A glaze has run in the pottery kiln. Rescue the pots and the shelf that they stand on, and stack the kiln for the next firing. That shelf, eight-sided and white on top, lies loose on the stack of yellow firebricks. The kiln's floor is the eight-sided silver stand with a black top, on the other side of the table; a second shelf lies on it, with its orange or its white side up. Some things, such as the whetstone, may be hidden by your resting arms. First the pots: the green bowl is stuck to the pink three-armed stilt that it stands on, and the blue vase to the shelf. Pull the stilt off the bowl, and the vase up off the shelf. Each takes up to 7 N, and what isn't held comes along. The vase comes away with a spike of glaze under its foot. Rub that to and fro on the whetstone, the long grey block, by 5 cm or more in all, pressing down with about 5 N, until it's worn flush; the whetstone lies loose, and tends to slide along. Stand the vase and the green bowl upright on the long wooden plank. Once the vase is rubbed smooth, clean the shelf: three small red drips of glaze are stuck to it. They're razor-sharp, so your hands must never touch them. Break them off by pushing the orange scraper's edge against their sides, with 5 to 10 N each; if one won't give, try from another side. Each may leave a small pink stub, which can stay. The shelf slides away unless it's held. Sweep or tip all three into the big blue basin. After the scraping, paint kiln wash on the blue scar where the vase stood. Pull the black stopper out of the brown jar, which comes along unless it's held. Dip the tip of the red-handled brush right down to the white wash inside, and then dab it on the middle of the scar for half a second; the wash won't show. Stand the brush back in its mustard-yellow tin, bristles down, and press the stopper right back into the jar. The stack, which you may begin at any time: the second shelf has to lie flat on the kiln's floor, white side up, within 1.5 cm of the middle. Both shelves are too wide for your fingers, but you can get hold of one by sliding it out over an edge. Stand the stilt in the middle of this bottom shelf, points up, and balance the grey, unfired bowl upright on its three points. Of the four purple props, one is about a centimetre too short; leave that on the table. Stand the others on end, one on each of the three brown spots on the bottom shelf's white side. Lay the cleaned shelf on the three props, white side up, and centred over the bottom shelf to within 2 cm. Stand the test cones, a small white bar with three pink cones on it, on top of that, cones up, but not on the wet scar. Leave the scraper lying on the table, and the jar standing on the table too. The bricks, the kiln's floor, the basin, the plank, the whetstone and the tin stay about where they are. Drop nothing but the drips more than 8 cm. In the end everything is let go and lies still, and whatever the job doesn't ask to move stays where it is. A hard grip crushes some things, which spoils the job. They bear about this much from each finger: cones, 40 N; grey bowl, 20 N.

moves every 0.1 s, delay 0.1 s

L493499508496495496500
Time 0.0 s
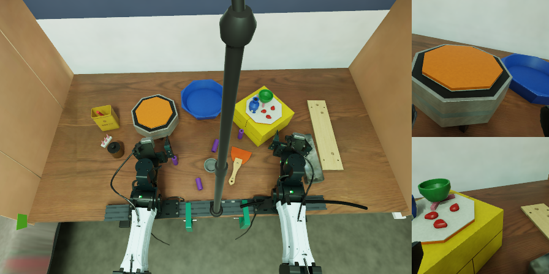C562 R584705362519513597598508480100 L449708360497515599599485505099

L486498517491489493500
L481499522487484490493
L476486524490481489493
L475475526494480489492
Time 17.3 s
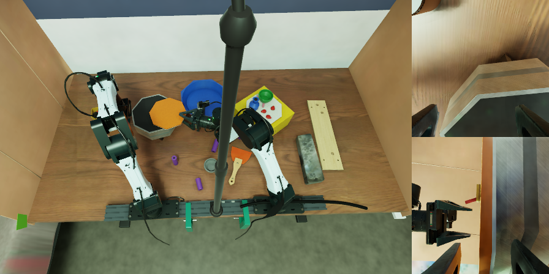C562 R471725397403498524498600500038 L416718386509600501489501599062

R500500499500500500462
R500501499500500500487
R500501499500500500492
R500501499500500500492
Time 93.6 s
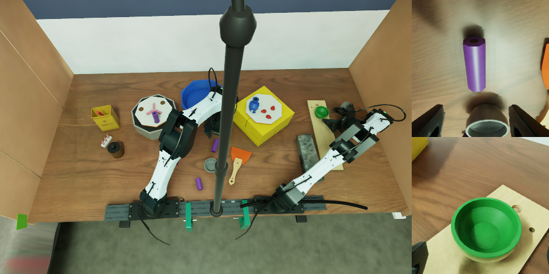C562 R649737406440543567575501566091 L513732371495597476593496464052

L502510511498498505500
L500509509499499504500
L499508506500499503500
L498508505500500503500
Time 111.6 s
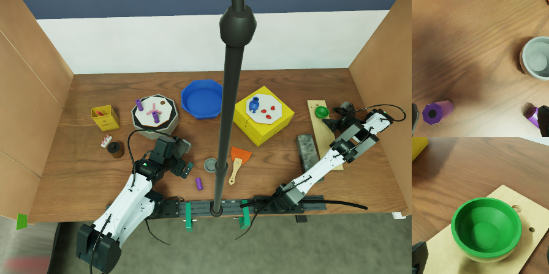C562 R649737406440543567575501566092 L480724343533583545580500440097

L532496501497492504500
L534496504497493503500
L533496505497493503500
L525492507500494501500
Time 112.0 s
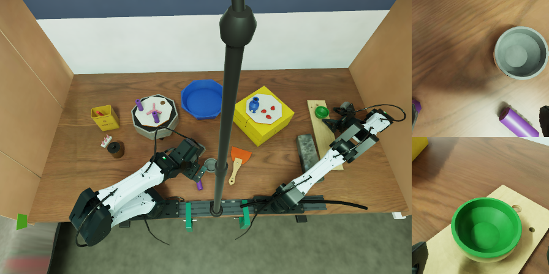C562 R649737406440543567575501566092 L490729339525590535580501441097

L524491508501495500500
L523490509502497499500
L524491509501498499500
L521491507
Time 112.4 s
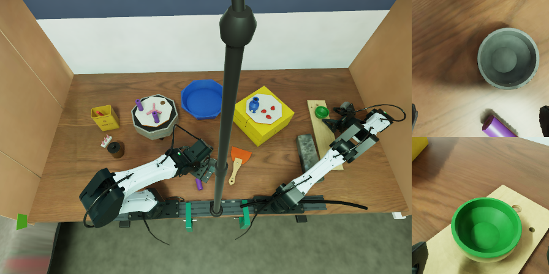C562 R649737406440543567575501566092 L495732339520593531582501442097

L520490507502499498500
L518489507502500498500
L517488508503500498500
L518488507503500498500
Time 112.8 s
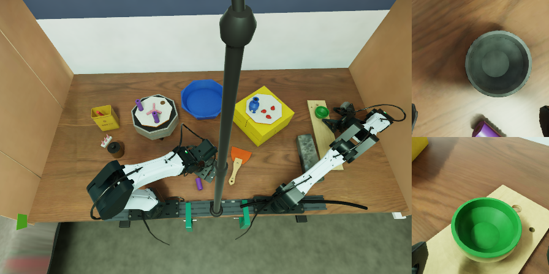C562 R649737406440543567575501566092 L498734339518594528582501443097

L518489506502500498500
L517489507502500498500
L514488507503500497500
L513486507504501496500
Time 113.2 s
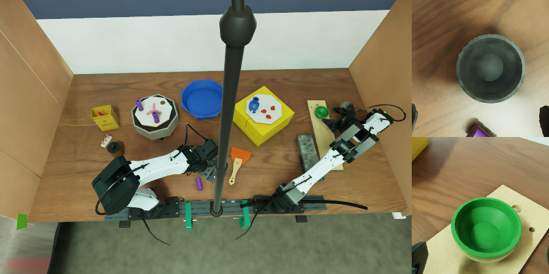C562 R649737406440543567575501566092 L500735339517595527582501443097

L512486506504501496500
L511486506504501497500
L511486505504501497500
L511486505504501497500
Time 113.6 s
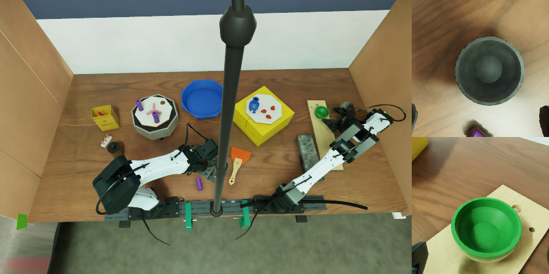C562 R649737406440543567575501566092 L501734339518594527582501442097

L508489505503500498500
L503493504
L501496503
L500498501
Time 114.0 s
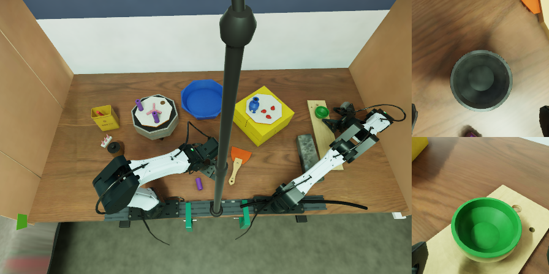C562 R649737406440543567575501566092 L504732341520593529582500442097

hold
hold
hold
hold
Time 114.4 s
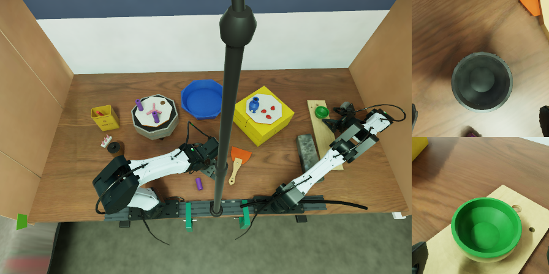C562 R649737406440543567575501566092 L504732341520593530582501442097

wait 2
L500511502
L501520504
L499525503499500502500
L492532499496500505500
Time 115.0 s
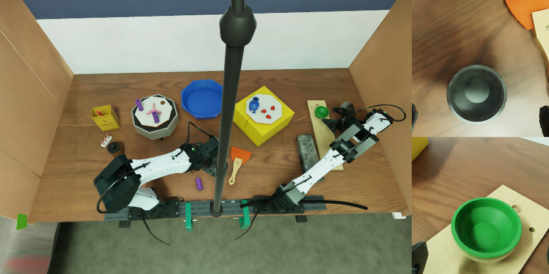C562 R649737406440543567575501566092 L507732343524592532582499442097

L491532498496500505500
L491529498497500504500
L490527498497500504500
L489524497497500504500
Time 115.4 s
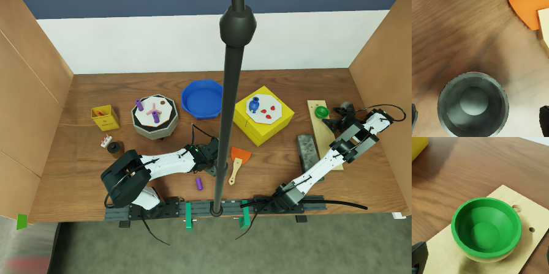C562 R649737406440543567575501566092 L508738344523592532582500443097

L489523497497501504500
L489522498497501504500
L489521497497501504500
L489519496497501504492
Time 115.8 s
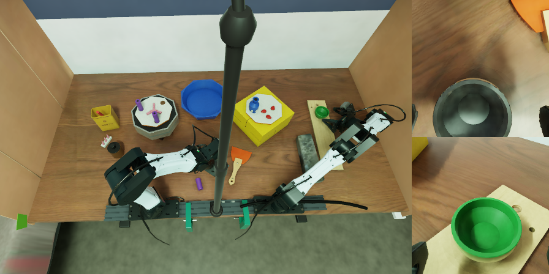C562 R649737406440543567575501566092 L509740345523592532582500443097

L490517495497501504492
L491516496497501503486
L492516496497501503490
L492515496497501503495
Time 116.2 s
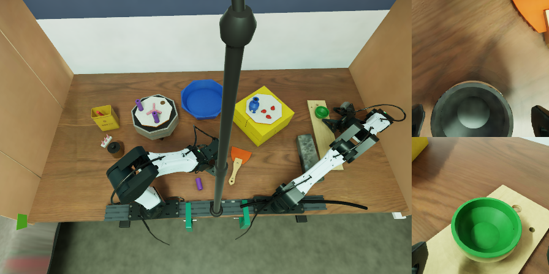C562 R649737406440543567575501566092 L509741346523592532582500442081

L491514495497501503500
L491513496498501503500
L491512496498501502500
L491512496498501503500
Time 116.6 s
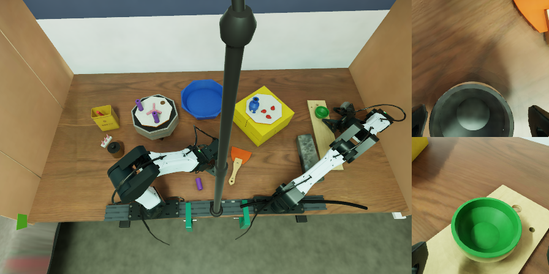C562 R649737406440543567575501566092 L509741346523592532582500442081

L491512495497501503500
L494509496498501502500
L496505497
L499502499
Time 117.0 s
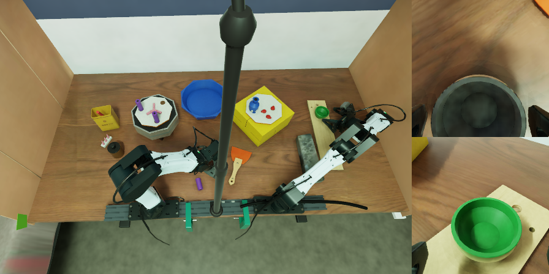C562 R649737406440543567575501566092 L507744345520593531581502442081

hold
hold
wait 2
L500500500499500500495
L500500500499500500495
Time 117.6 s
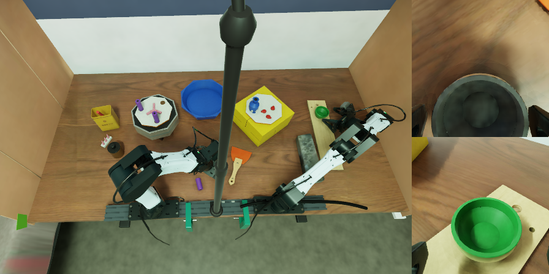C562 R649737406440543567575501566092 L507744345520593531581501442078

L500499500500500500495
L501499499500500500495
L501499500500500500495
L501499500500500500495
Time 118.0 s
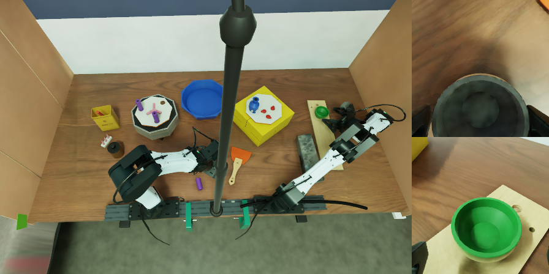C562 R649737406440543567575501566092 L507744345520593530581501442071

L501499500500500500495
L501499500500500500495
hold
hold
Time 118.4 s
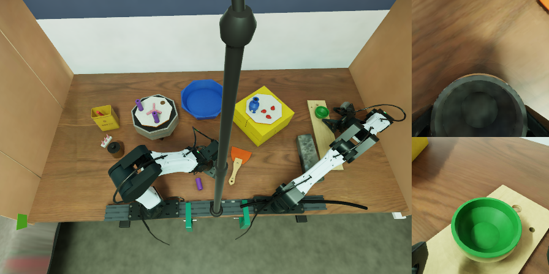C562 R649737406440543567575501566092 L507744345520593530581501442066

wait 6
L504484503501499498500
L508469505503499496500
L510458507504499494500
L512451509506499492500
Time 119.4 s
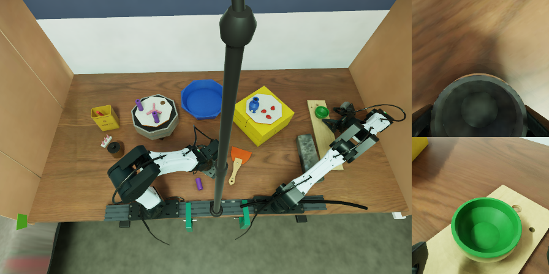C562 R649737406440543567575501566092 L505740344518594528581502442066

L507458522504495494500
L500467533503490496500
L497474540502487497500
L494477541502486498500
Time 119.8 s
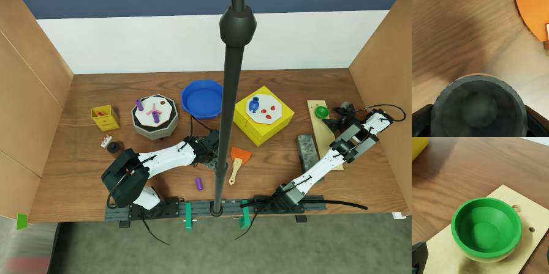C562 R649737406440543567575501566092 L505730351518593531586501448066

L492476541502485498500
L492473542503485497500
L491472543503485497500
L490473543503485498500
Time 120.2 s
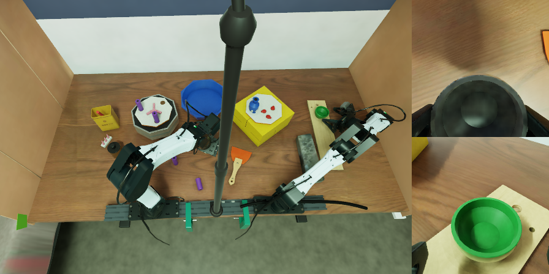C562 R649737406440543567575501566092 L501723364512594533593501464066

L489474542503485498500
L486475542503485498500
L483475543504484498500
L483475543504484499500
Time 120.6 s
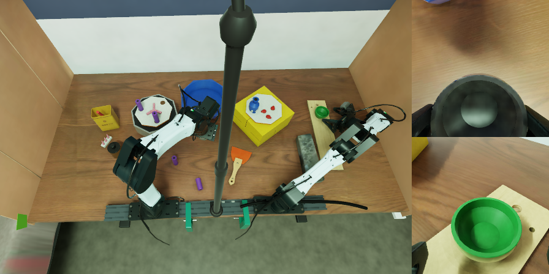C562 R649737406440543567575501566092 L497717375508594533597500477066

L481476541504484499500
L478477541504484500500
L475477541504484500500
L473478541504484500500
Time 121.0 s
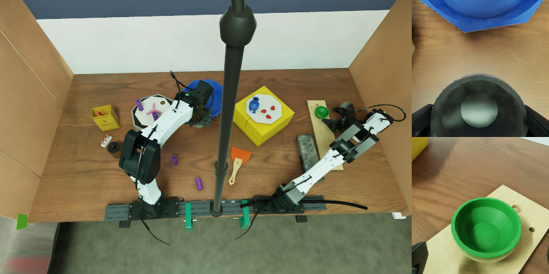C562 R649737406440543567575501566092 L491711387503594534600500492066

L471479539504484500500
L470480538504484501500
L467482535505483501500
L464484534505483501500
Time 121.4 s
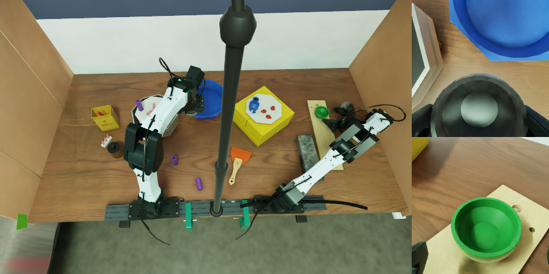C562 R649737406440543567575501566092 L483706397498594534600499508066

L461485531504483501500
L458487527504483502500
L456490523503484502500
L455492520503484502500
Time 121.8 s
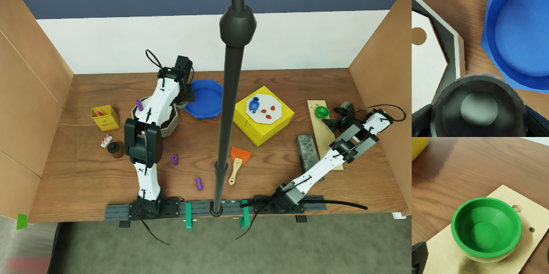C562 R649737406440543567575501566092 L470704405492594533597499525066

L453495514503484502500
L453499508502484502500
L456501503502485502500
L466502501501489502500
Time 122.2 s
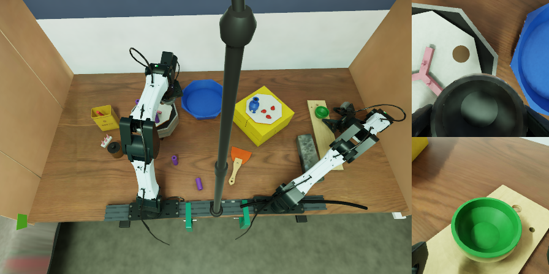C562 R649737406440543567575501566092 L457703408487594532592499540066

L471504498501490503500
L475506496501491503500
L475506495501491503500
L476501495502492503500
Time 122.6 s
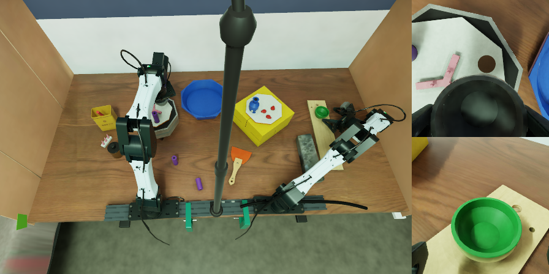C562 R649737406440543567575501566092 L450706407485594529588500547066

L479498496503493502500
L481496496503494502500
L483494496504494502500
L484492496504495503500
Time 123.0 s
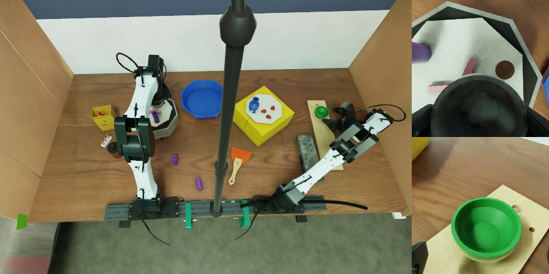C562 R649737406440543567575501566092 L446708406483595527586501551066

L485492495504495503500
L485491496504495503500
L487490497504496503500
L489490497504497503500
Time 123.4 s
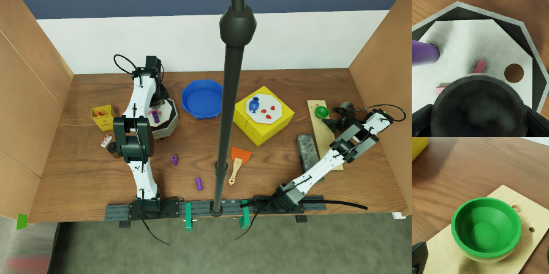C562 R649737406440543567575501566092 L443709406482595527585501553066

L491490498504497503500
L491490498504497502500
L491490498504497502500
L491490498504497503500
L493491498504498502500
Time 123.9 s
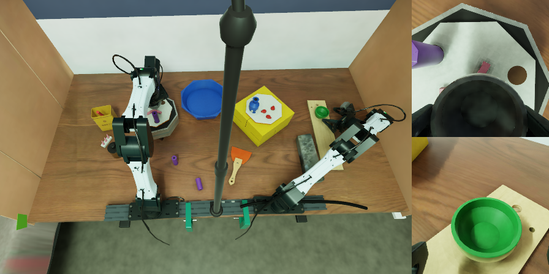C562 R649737406440543567575501566092 L442708405481594528584501554066

L496495499503499502500
L498499499
hold
hold
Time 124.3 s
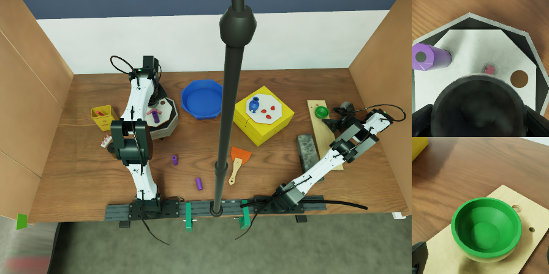C562 R649737406440543567575501566092 L441706405479593530583501555066

hold
hold
L500507500
L500511501
L500514499
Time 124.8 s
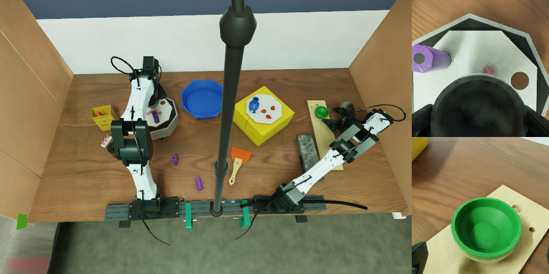C562 R649737406440543567575501566092 L441708405479593530583500555066

L500511500
L500507499
L500505500
L500504500
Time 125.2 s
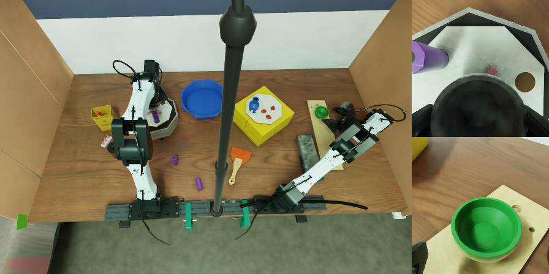C562 R649737406440543567575501566092 L441711405479593530583501555066

L500505500
L500505500
L500504499
L500503499
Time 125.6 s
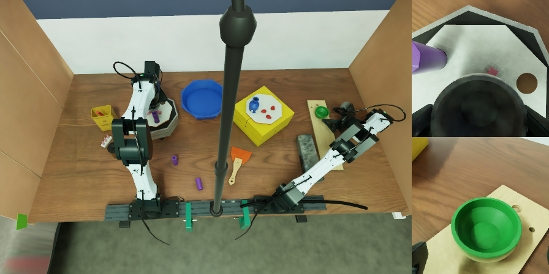C562 R649737406440543567575501566092 L441713405479593530583501555066

L500503500
L500502500
L500502500
L500503500
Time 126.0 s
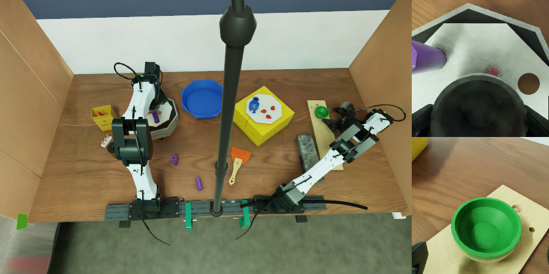C562 R649737406440543567575501566092 L441714405479593530583501555066

hold
hold
hold
hold
L500501500499500500522
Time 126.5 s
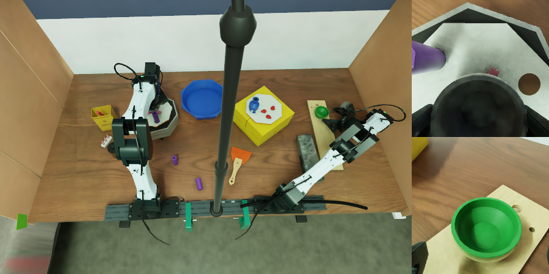C562 R649737406440543567575501566092 L441714405479593530583501555066

L500501500499500500522
L500500500499500500511
hold
hold
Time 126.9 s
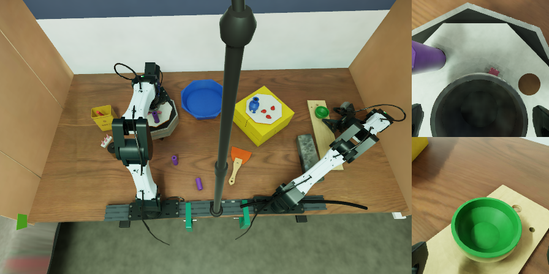C562 R649737406440543567575501566092 L441714405479593530583501555087

hold
hold
hold
L500499502
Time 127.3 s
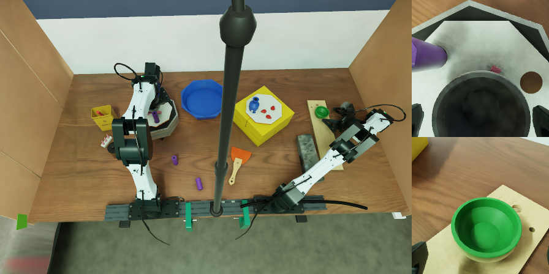C562 R649737406440543567575501566092 L441714405479593529583501555087

L500499502
L500499503
L500500502
hold
L500502500
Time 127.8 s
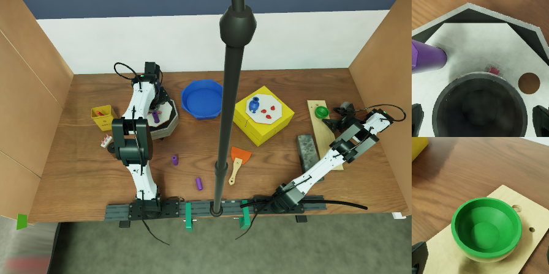C562 R649737406440543567575501566092 L441713405479593530583501555087

L500502501
L500502501
hold
hold
hold
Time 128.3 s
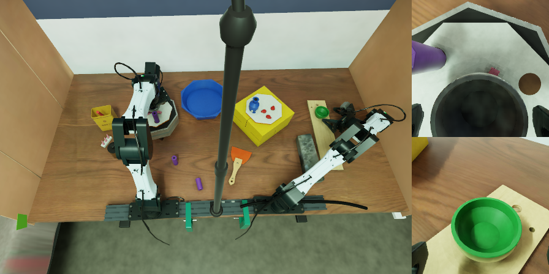C562 R649737406440543567575501566092 L441714405479593530583501555087

hold
L501488501502500500500
L503476502503500499500
L508466496504501499500
L514463491504502499500
L518470476502504499495
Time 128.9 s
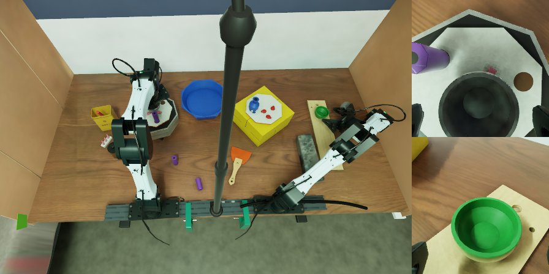C562 R649737406440543567575501566092 L441709404479594528583502555087

L521473468502506499495
L520479464502507499500
L520492457499508500493
L521502454498510500493
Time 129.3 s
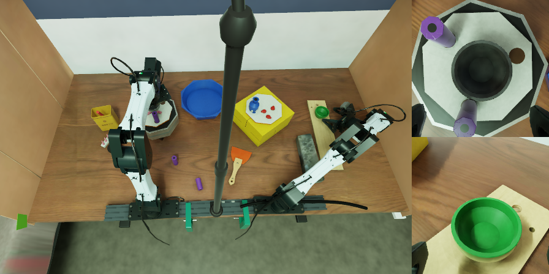C562 R649737406440543567575501566092 L446700395481593532586500552079

L523504451497511500500
L517502462498509499500
L516506464499509499492
L517514460498510499492
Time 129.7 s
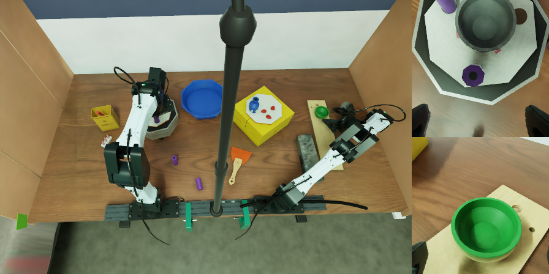C562 R649737406440543567575501566092 L450700384483593532589501545072

L521519455498512499500
L517513466499510498500
L516516468499509498493
L517523466499510498493
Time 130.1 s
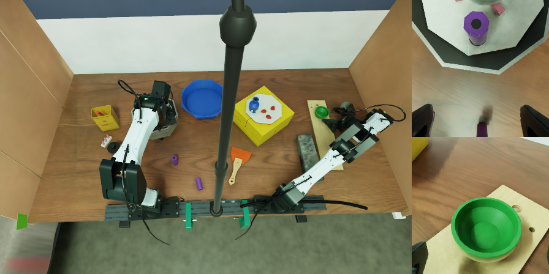C562 R649737406440543567575501566092 L454704373485593533593502538065

L519529459498511498500
L515522468498509498500
L514523470499509498494
L515529469499509498494
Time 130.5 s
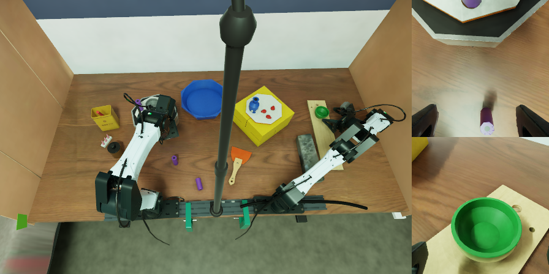C562 R649737406440543567575501566092 L458710364488593534595502530059

L515533463497510498500
L512526471498508498500
L511523475498506498500
L511522478499506498500
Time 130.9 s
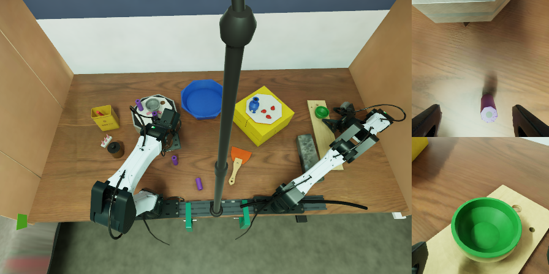C562 R649737406440543567575501566092 L462718356491594534598502521057

L509523478498505498500
L507520480498504498500
L507518482498503498500
L506516484499503498500
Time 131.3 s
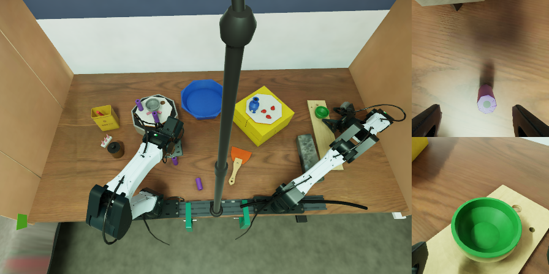C562 R649737406440543567575501566092 L464722352493594533599502517057

L505515486499503499500
L505514486499502499500
L504515486499502499500
L503515486
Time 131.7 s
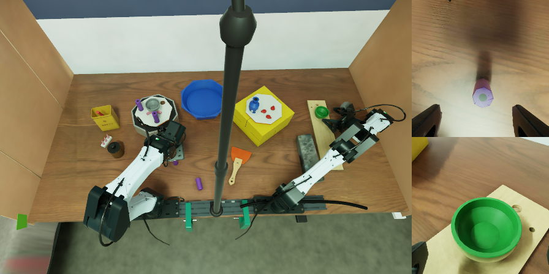C562 R649737406440543567575501566092 L465724349494594533599501515057

L502512489499502499500
L501510491
L500508492
L500509492
